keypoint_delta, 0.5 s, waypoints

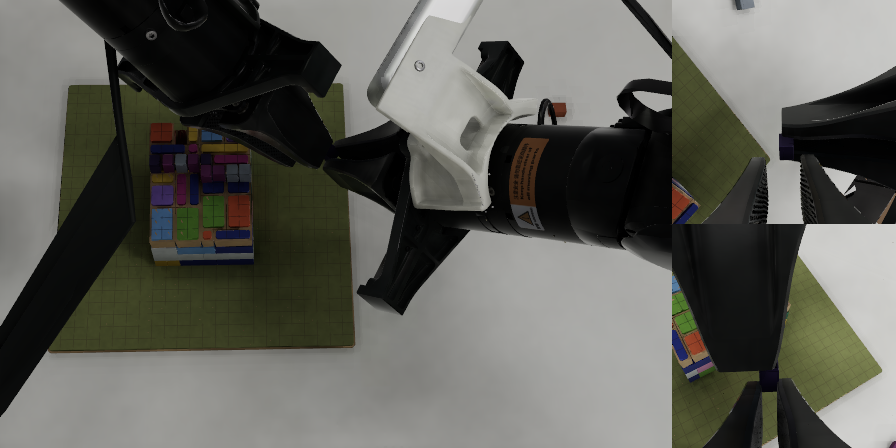R 35 583 301, -66 65 39, 44 -9 89, 6. L 3 566 307, 62 76 -21, 66 -64 -39, 14. Camera 680, 4 91 41, 100 -4 0

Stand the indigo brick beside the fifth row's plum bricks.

R500502498500499502496501494 L501502499498502501504496498
